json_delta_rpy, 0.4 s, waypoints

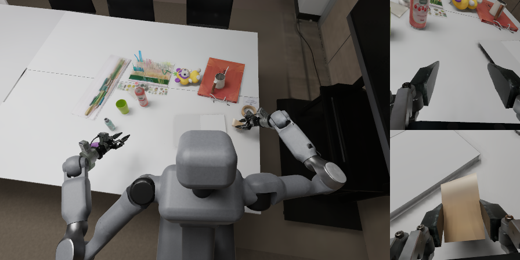R 496 -243 63, 31 58 -76, 88 -47 1, 45. L 338 425 187, 77 -48 -42, -36 -87 33, 60. Camera -155 27 1206, 46 1 -89, 3 -100 1

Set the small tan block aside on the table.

{"right": {"position": {"x": -9.5, "y": -34.3, "z": -42.6}, "rotation": {"roll": -0.5, "pitch": 0.4, "yaw": -2.8}, "grip": 0.00}, "left": {"position": {"x": 8.0, "y": -44.1, "z": -9.0}, "rotation": {"roll": -2.8, "pitch": 5.8, "yaw": 0.7}, "grip": 0.62}}
